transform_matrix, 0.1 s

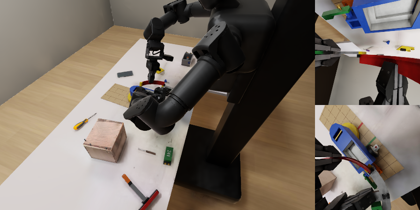R 348 -19 213, 6 32 -95, -69 70 19, 4. L 221 10 185, -31 -90 -31, -4 -32 95, 7. Camera 57 743 851, 21 -65 -73, -95 -31 0
right matrix: -0.725 -0.686 0.059 0.348 -0.638 0.701 0.318 -0.019 -0.260 0.193 -0.946 0.213; gripper: 0.004
left matrix: 0.951 -0.041 -0.307 0.221 -0.304 -0.317 -0.898 0.010 -0.061 0.947 -0.314 0.185; gripper: 0.007

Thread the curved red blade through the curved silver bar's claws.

right matrix: -0.746 -0.665 0.051 0.345 -0.620 0.720 0.312 -0.022 -0.244 0.201 -0.949 0.211; gripper: 0.000
left gripper: 0.000
